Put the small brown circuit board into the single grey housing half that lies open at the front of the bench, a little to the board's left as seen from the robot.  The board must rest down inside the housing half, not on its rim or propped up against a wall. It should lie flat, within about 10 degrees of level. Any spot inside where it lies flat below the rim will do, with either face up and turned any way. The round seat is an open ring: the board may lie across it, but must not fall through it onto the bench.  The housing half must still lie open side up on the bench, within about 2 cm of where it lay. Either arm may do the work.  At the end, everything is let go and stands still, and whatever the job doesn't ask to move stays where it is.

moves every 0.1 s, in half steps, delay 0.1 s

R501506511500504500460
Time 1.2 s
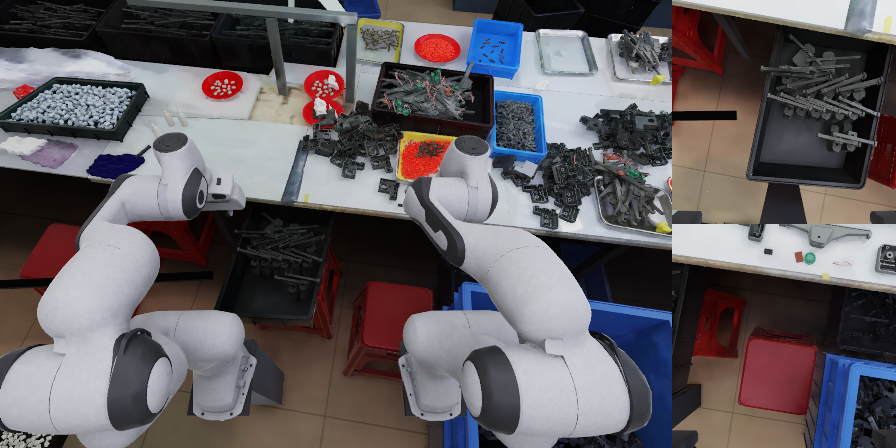C561 R570717375499600501600501500079e570632259 L416715377500600502600500503078e417631260

R503514521500508500460
R506534552500518500474
R510554579497526499495
R515582611496538500510
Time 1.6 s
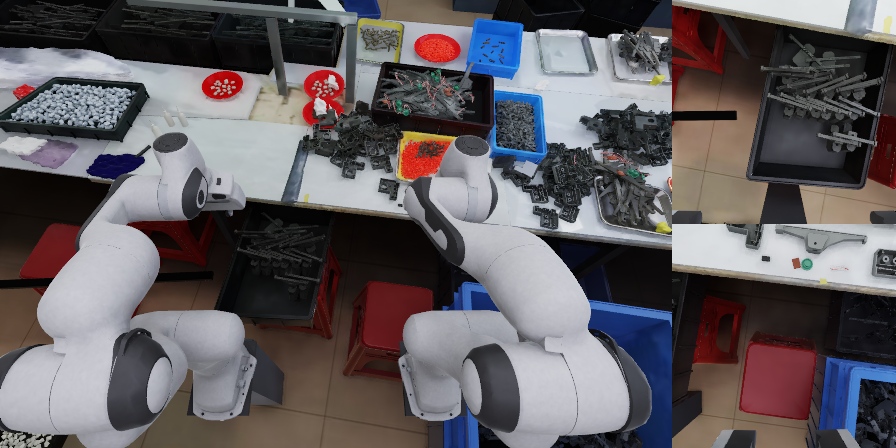C561 R570718378499600504600501496031e570631262 L416715377500600502600500503078e417631260

R517604635491544500500
R517620649489552501500
R516630654489558501500
R515636652490564503500
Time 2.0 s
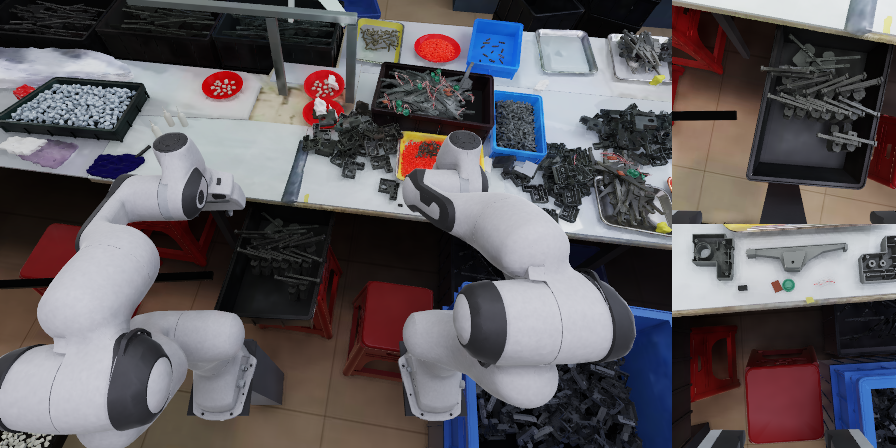C561 R573729393500600505597501475036e569626284 L416715377500600502600500503078e417631260

R515638648492568502500
R513642637493570504500
R515644629494572501500
R514646614494572501500
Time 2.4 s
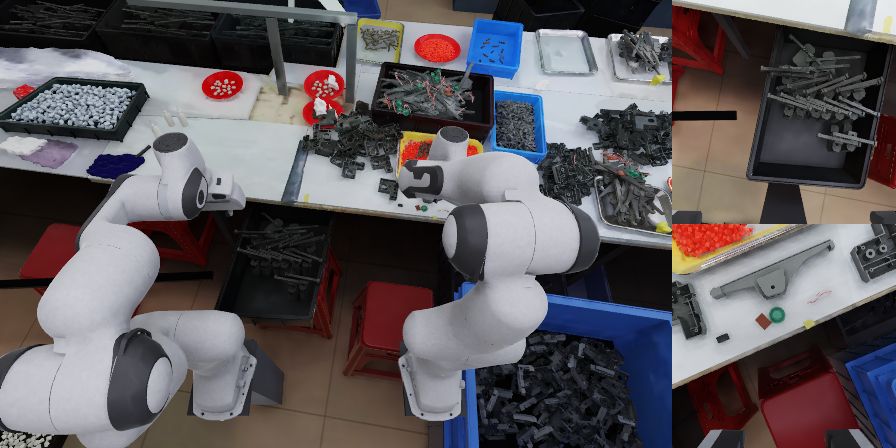C561 R575744410500600503585501447036e570627311 L416715377500600502600500503078e417631260

R513646601496570500500
R514636582497568499500
R511626565497566499500
R507608549497560499500
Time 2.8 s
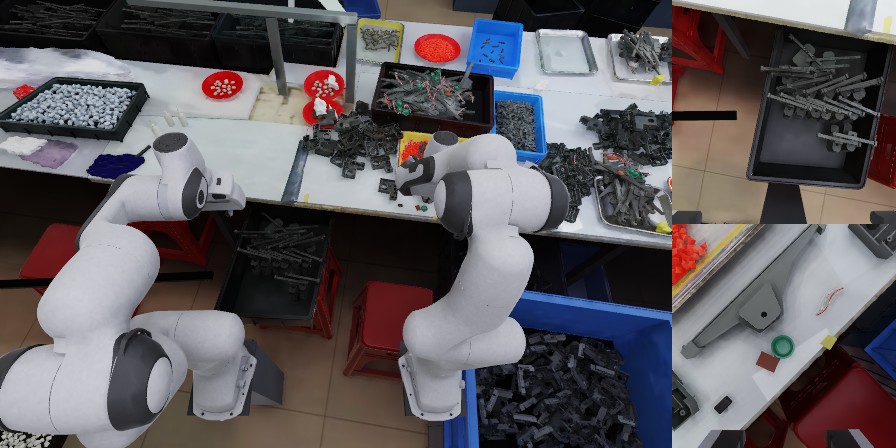C561 R576766425499600501557501418036e572637336 L416715377500600502600500503078e417631260

R502592536499556498500
R499574526500550500500
R497560520500544500500
R497546515500534500500
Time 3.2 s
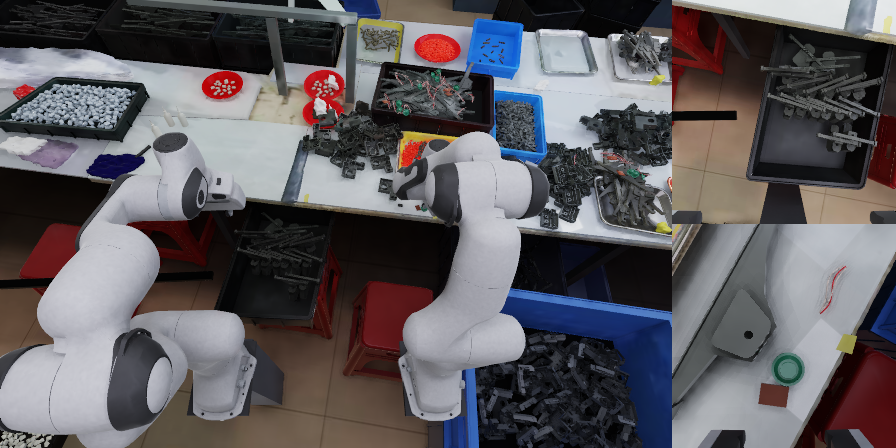C561 R577778429500600500533500405036e571645347 L416715377500600502600500503078e417631260

R498538513500526500500
R500530512501516502500
R499524510501510502500
R500520509501508502500
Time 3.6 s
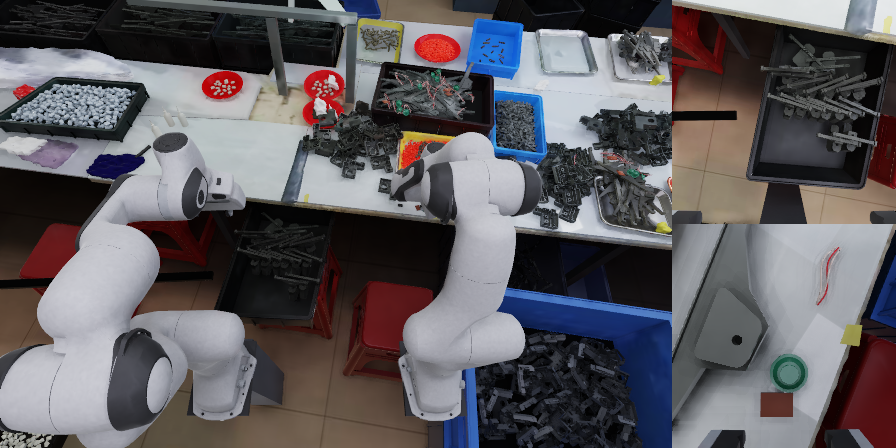C561 R577782429500600499522499402036e570647350 L416715377500600502600500503078e417631260

R500518509500506500500
R500518509
R499518507
R499516507
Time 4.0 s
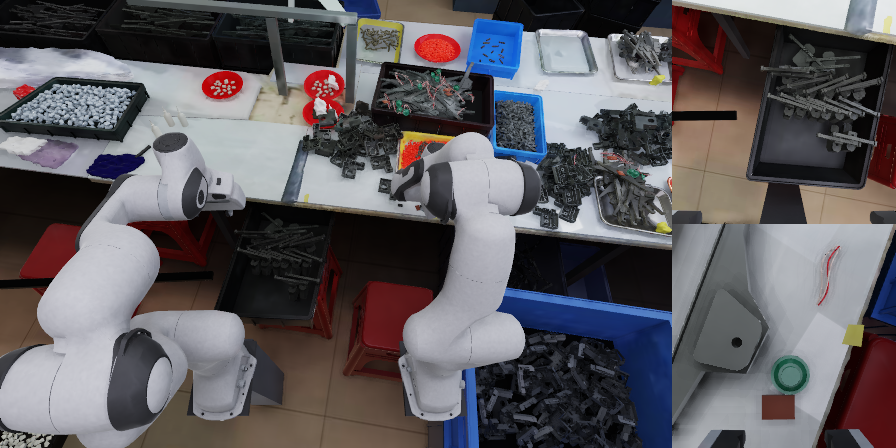C561 R577782430500600500521500402036e570648350 L416715377500600502600500503078e417631260

R498514505
R497508504
hold
hold
